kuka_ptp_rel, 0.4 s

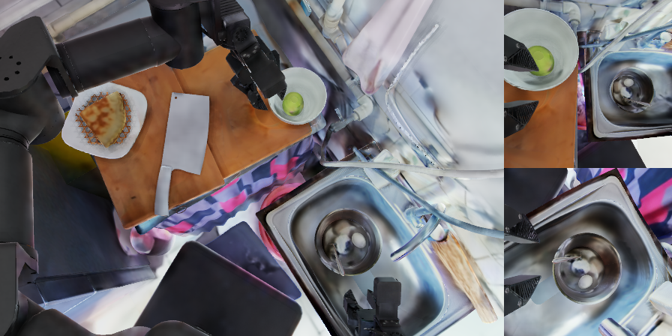R joints 27 -30 6 -133 -3 73 21, 257 -252 -50, 30 17 -94, 50 -87 1, 39. L joints -73 45 -82 -76 7 -3 -69, 521 163 123, -1 -38 -92, -88 45 -17, 36. Camera 215 28 966, 17 10 -98, 52 -86 0

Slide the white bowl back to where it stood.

R: GRIP(40.0)
L: PTP_REL {A1 -0.13, A2 0.12, A3 0.05, A4 -0.23, A5 0.04, A6 0.14, A7 -0.05}
L: GRIP(36.5)
